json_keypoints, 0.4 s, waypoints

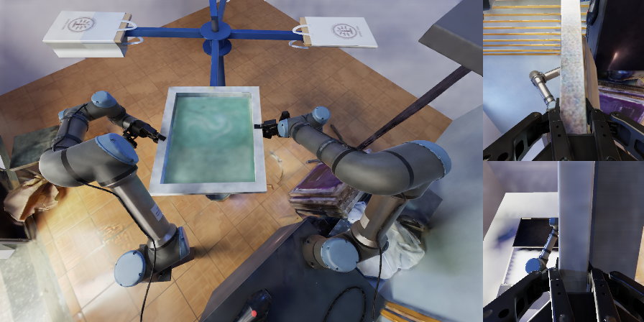R 569 -114 907, 7 100 2, 0 2 -100, 36. L 520 323 906, -52 -86 2, -1 -2 -100, 36. Camera 70 2 1654, 40 -4 -91, -5 -100 2
{"right": {"points": [561.3, -233.7, 904.0, 569.4, -114.6, 934.8, 569.3, -113.4, 878.4]}, "left": {"points": [582.5, 425.3, 903.4, 520.0, 322.2, 877.8, 520.9, 323.1, 934.2]}}

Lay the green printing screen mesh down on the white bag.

{"right": {"points": [561.3, -233.6, 903.3, 569.3, -114.2, 919.8, 569.3, -113.6, 892.0]}, "left": {"points": [582.6, 425.4, 903.0, 520.4, 322.5, 891.6, 520.8, 322.9, 919.5]}}
